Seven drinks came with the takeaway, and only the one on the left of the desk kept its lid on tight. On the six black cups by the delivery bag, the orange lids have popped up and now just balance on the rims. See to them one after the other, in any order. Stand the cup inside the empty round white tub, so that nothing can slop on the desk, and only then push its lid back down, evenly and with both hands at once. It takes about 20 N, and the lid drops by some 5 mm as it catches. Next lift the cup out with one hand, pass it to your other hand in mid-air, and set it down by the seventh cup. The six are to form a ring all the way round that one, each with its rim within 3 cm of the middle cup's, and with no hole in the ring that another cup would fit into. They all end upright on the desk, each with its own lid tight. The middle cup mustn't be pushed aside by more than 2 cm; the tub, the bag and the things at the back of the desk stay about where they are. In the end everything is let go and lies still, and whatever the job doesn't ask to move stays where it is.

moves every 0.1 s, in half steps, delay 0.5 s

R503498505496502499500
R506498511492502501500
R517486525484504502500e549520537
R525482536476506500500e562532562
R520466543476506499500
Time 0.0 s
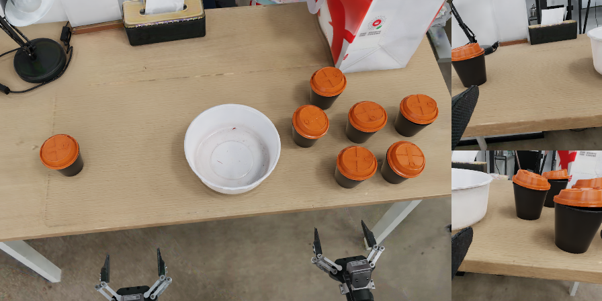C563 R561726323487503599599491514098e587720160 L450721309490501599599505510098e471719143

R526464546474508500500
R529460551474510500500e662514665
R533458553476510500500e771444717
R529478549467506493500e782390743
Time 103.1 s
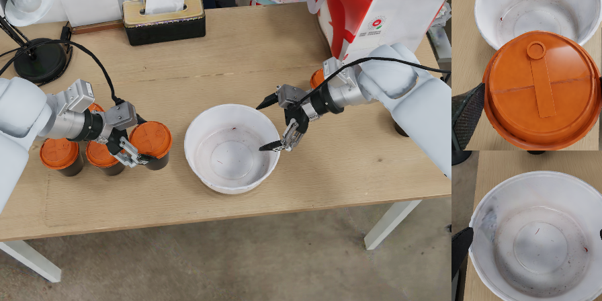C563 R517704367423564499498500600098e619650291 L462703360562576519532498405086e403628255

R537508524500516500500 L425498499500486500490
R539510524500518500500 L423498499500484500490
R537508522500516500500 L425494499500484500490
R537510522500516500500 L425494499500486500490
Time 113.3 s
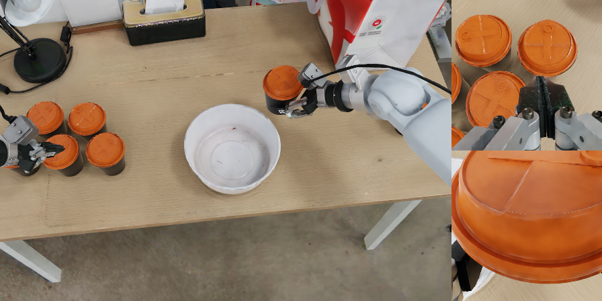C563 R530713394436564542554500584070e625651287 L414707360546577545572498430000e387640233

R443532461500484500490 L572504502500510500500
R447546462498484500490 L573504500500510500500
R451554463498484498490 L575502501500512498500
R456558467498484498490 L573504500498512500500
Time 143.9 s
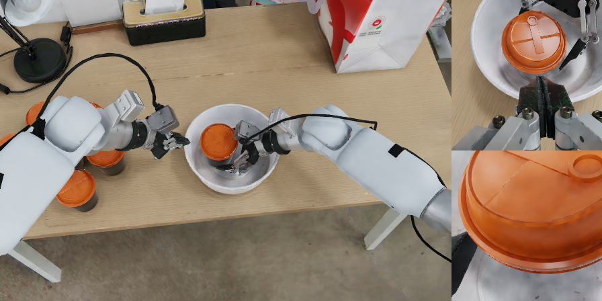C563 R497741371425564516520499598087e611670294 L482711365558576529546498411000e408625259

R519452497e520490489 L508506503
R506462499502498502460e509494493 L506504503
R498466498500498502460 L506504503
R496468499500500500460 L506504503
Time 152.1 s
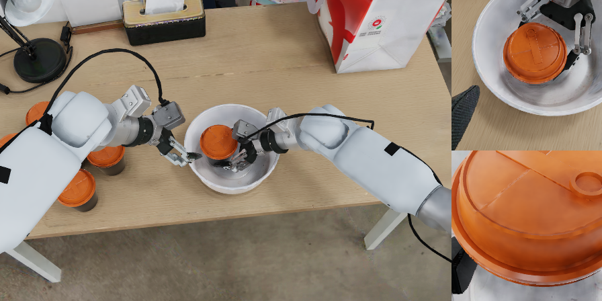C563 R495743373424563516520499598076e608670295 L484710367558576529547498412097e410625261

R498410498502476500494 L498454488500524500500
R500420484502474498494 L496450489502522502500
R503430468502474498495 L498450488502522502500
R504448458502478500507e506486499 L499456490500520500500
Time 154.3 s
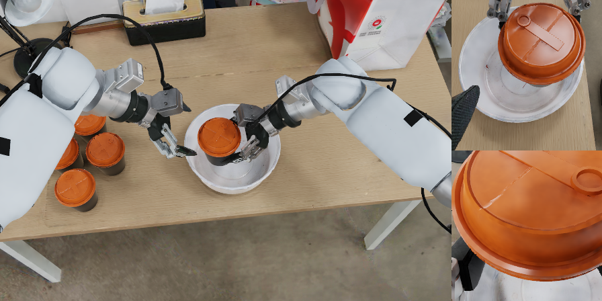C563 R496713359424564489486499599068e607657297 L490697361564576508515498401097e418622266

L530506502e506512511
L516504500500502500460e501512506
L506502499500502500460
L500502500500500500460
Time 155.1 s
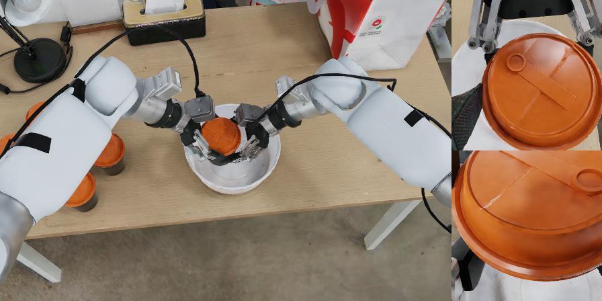C563 R497713360424564490486499599068e608657297 L502703362565576507513498401086e422625271

R500500500500498500531
R498500502500500500523
R500500500500500500507
hold
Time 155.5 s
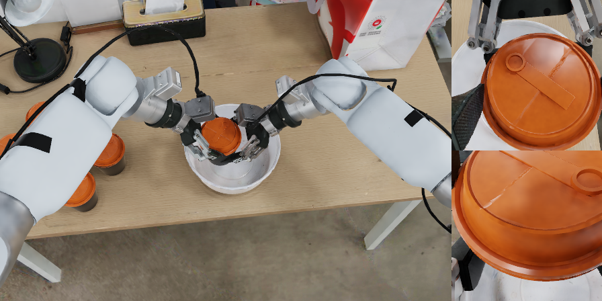C563 R497713360424564490486499599068e608657297 L502703362565576507513498401086e422625271

hold
hold
hold
R502498502 L490500499
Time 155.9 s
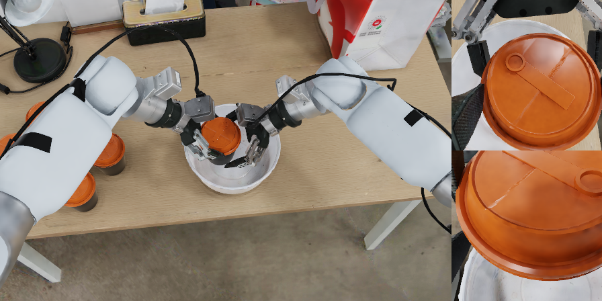C563 R497713359424563489485499599097e607657297 L502703362564576507513498401086e422625271

R504498503 L478500497
R508494501 L453500493500498500490
R510490501 L437498491
R518484505 L429496490500494500490
R521480505 L428494492500490500490
R525476506 L428494492500488500490e451510463
R525476506 L428496494500488500490e451514463
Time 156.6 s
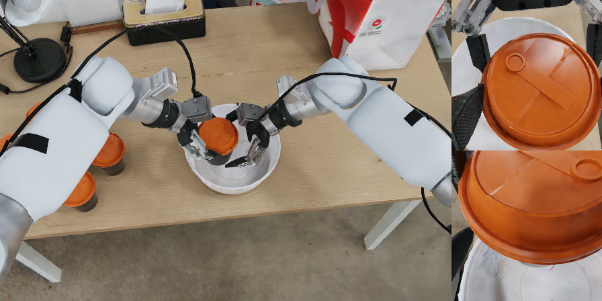C563 R497713360424563489485500599098e608657297 L499703361565576507513498401086e420626270

R525478506 L432494492500488498490
R525478506 L431498490500488498490
R525480506502504500500 L431496490500488500490
R525480506 L428496492500486500490
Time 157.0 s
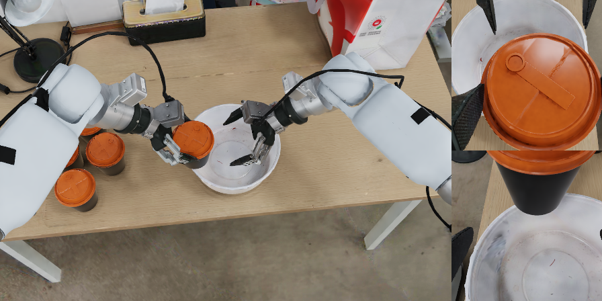C563 R500710360424563489485500599098e609656296 L485703360564576510518498402086e413626264

R526482502500504500500 L430494492500486500490
R524482501500504500500 L428494492500486500490
R524482501502506500500 L430494494502488500490e467518463
R524482500502506500500 L428496492502488500490e467522463
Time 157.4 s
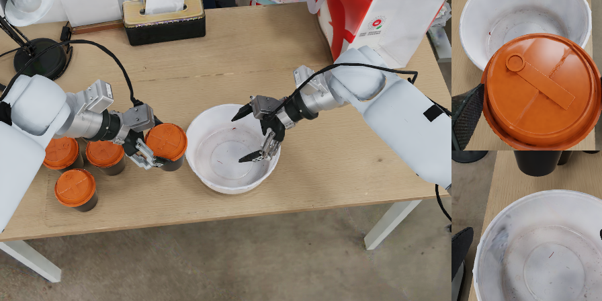C563 R505707360424564489485500599098e612654295 L471703358563576515526498403086e405628257

R526484500500508500500 L433496490500488498490
R526484500500508502500 L433498490498488498490
R526486500502508502500 L430496492500486500490
R526488500502510500500 L428494492500486500490
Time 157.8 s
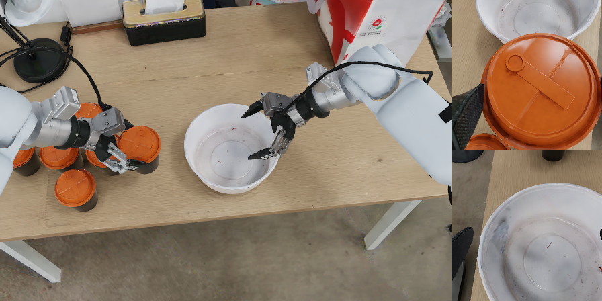C563 R510704361424564492489499599098e616653293 L457703357561576521535498406086e399628250

R527490496500512500500 L428494492500488500490
R527488496500512500500 L428496492500488500490e480518471
R529490496502510500500 L428496492500486500490e480520471
R527490496502510502500 L432496492500486498490
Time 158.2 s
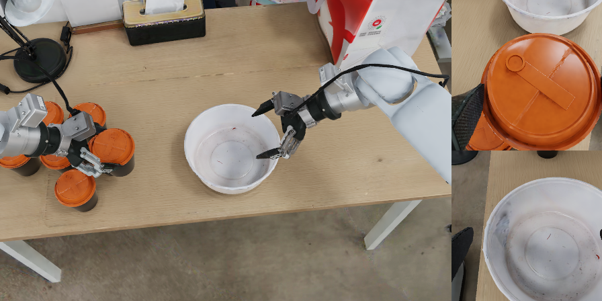C563 R515702360423564496494500600098e621652290 L443703356559576526543498410086e394631244

R527492496500512502500 L430498492500488498490
R527492496500512500500 L430496492500488498490
R527494496500512500500 L428498492500486500490
R527492496502512500500 L429498490500486500490
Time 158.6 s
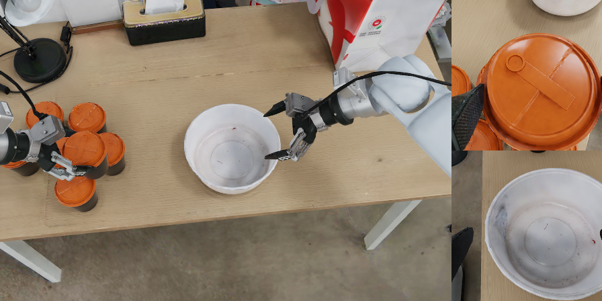C563 R520701360423564502502500600098e627652285 L428702354556577532551498414086e391633238

R527492496502510500500 L431500490500486500490
R527492494500510500500 L429504490500486500490
R527492496500512500500 L435518488500486500490
R527490496502512502500 L441532487500484500490
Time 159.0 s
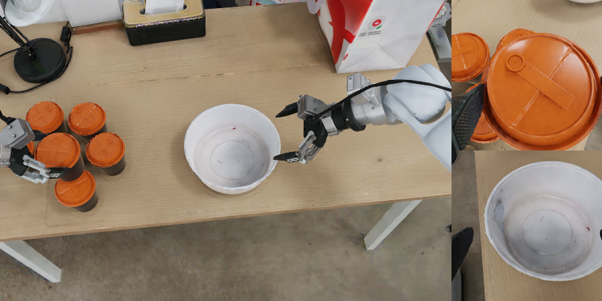C563 R525701359424564508511500599098e633652280 L414702353554576537558498419086e388635234

R527490496502512502500 L456552485498484500490e486534474
R529494496500512500500e522486471 L470562484498486498490e486538474
R527496494500512500500e520484473 L484566486500488498490
R529494496500510498500 L488568486500488498490
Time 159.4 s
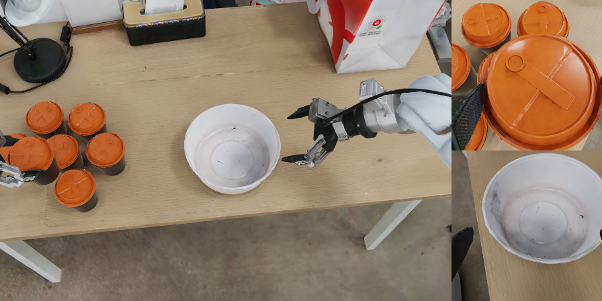C563 R531700358425564516520499598098e639652274 L399703352549576543567499426086e386638230

R519496497 L497540490498494498490
R512496498502506500500 L497536490498496500490
R512496498502508500500 L495536495500494500490
R515496496 L496542489500494498490
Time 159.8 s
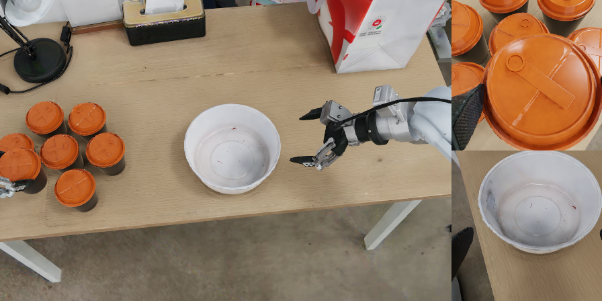C563 R536699358426564521527499596098e643652269 L391713350544576547574499433086e384642226

R508496499e503482490 L497526492
R508496501500504500500e503480492 L499522494
R510494501 L500520498
R506494499 L500522498498498500490
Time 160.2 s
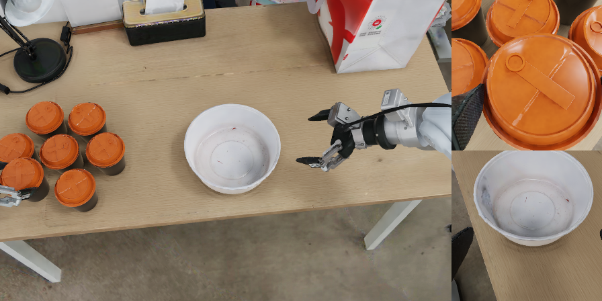C563 R539699357428564526532499595098e645651266 L389722349542576550578499437086e383645223

R506498499500502500500 L500518498
R506498499 L500510498
R504498501 L500510498
R504498501e501482494 L500512500
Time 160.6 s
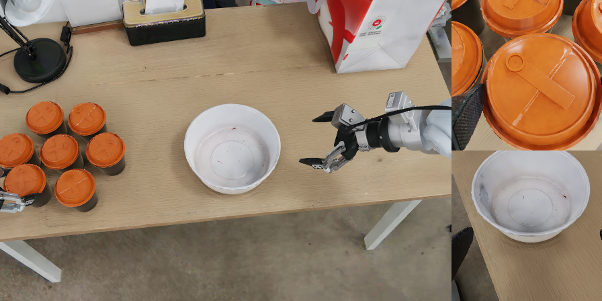C563 R541699357428564527535499594098e646649264 L389727348541576551579499438086e383647222

R504498501500502500500e503480492 L500516498
R506496503 L500514498e499512496
R500496498 L500508498e499510496
hold
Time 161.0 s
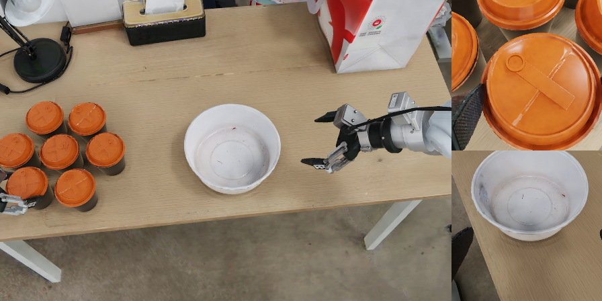C563 R542698356428564528535499594098e647648263 L388730347541576551579498439086e383648223

hold
hold
hold
hold
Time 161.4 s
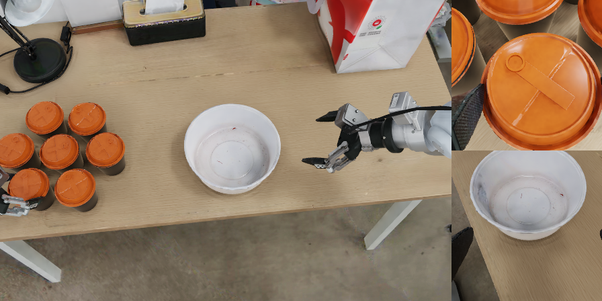C563 R542698357429564528536499593098e647647262 L389733348541576551579498439086e383649223

hold
hold
L500500498500498500514
L500500498500498500513
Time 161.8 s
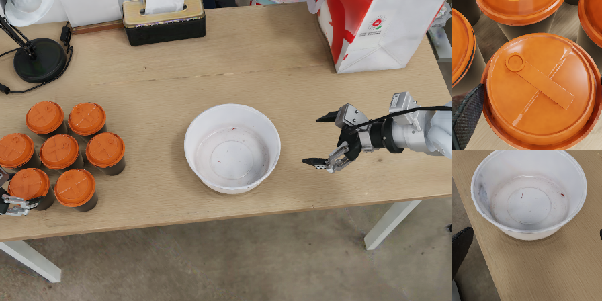C563 R542698356429564528536499593098e647647262 L389733348541576551579498439086e383649223

L500500500500500500510
L499498504
hold
hold
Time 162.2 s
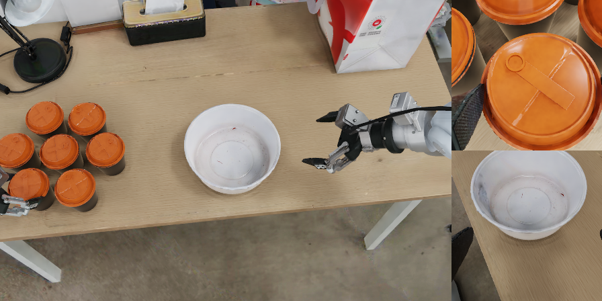C563 R543698356429564528536499593098e647646262 L388733347541576551579498439086e383649223

hold
hold
hold
L497488493
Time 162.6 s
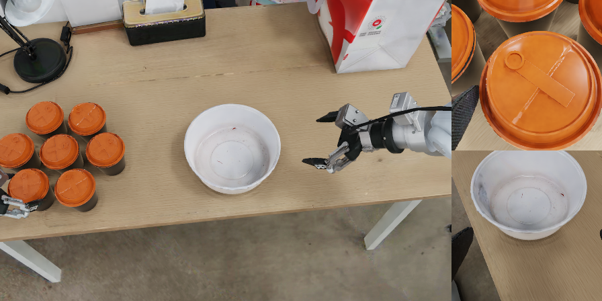C563 R543698356429564528536499593098e647646262 L388733347541576551580498440097e382649222

L492478487
L483462481
L479454479
L475432474
L476414472
L475400476
L475398476
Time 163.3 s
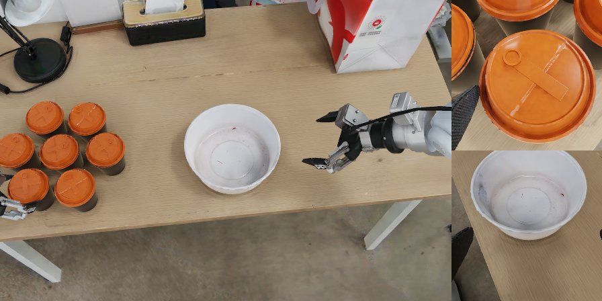C563 R543698356429564528536499593098e647646262 L387731345541576550579498439097e382649221

L482422485
L487446492
L493474495
L496486501
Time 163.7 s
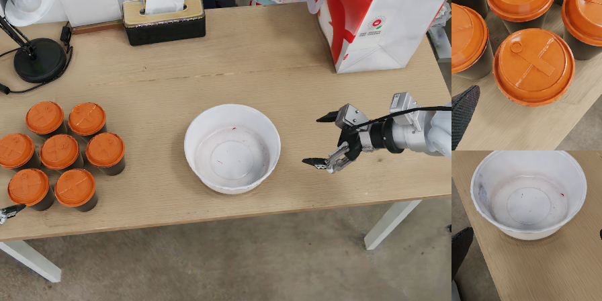C563 R543698356429564528536499593098e647646262 L382716338541577549579497439097e381647213

L498494502
L498496500
L500496500
L500494500
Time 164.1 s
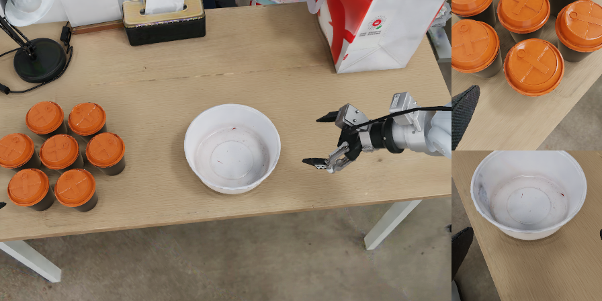C563 R543698356429564528536499593098e647646262 L380706336541576550579498439097e381646210

L500496500
hold
hold
hold
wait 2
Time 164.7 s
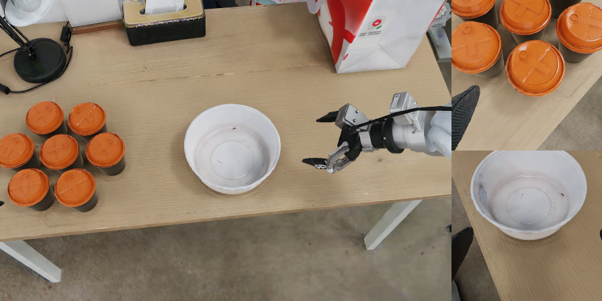C563 R543698356429564528536499593098e647646262 L380705336541576551580498440097e381646210

hold
hold
hold
hold
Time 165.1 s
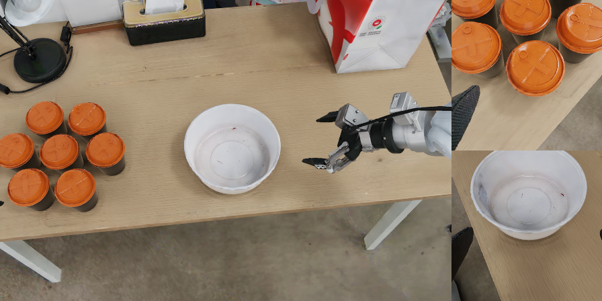C563 R543698356429564528536499593098e647646262 L380705336541576551580498440097e381646209

hold
hold
hold
hold
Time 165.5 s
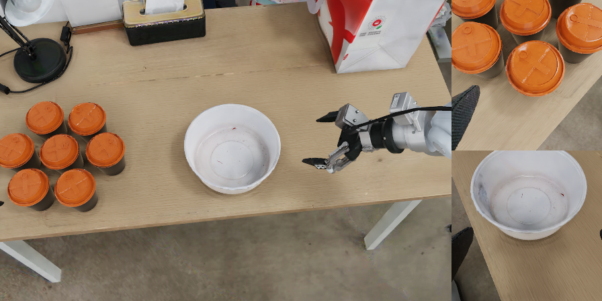C563 R543698356429564528536499593098e647646262 L380704336541576551580498439097e381646209

done
